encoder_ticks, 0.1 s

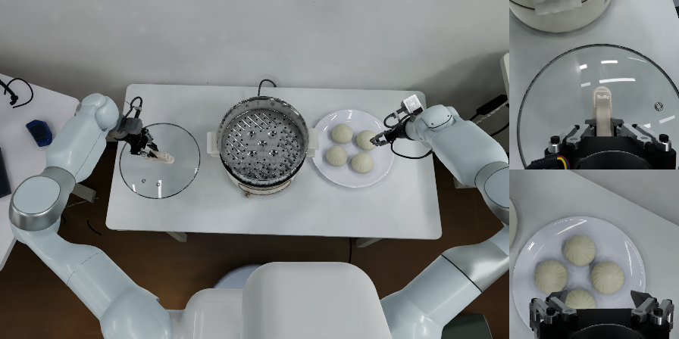R joints 57 46 -131 75 103 -25 -22, 592 -383 183, 30 17 -94, 50 -87 0, 90. L joints -32 -40 95 -59 -32 -13 66, 532 371 135, -5 -30 -95, -98 17 0, 20. Camera 76 22 1345, 32 1 -95, 2 -100 -1
2693,2569,553,2903,3222,1758,1798,90,1687,1591,3124,1382,1685,1904,2803,20

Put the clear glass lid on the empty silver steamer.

2693,2569,553,2903,3222,1758,1798,89,1685,1592,3122,1382,1684,1903,2803,0
